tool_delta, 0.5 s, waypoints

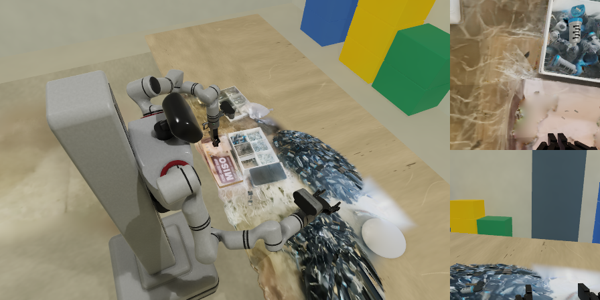R 399 929 552, 77 25 59, 61 -1 -79, 63. L -55 1079 962, 1 100 0, 44 -1 -90, 6. Camera 1105, 0 76 65, 100 0 0

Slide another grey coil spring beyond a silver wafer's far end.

L500498501501500500494
